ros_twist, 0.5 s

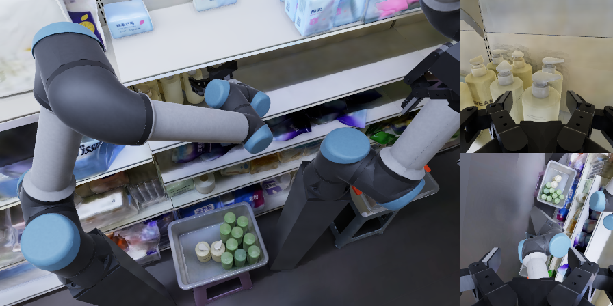R -196 -268 602, 10 -2 -99, 96 27 9, 85. L 446 -104 163, 89 37 -28, 38 -93 -2, 70. Camera -327 66 939, 49 -17 -85, -34 -94 0

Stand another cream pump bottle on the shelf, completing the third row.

right_twist: {linear: {x: 0.000, y: 0.000, z: 0.000}, angular: {x: 0.00, y: 0.00, z: 0.00}}
right_gripper: {position: 0.085}
left_twist: {linear: {x: -0.007, y: -0.001, z: -0.001}, angular: {x: 0.00, y: 0.00, z: -0.01}}
left_gripper: {position: 0.070}
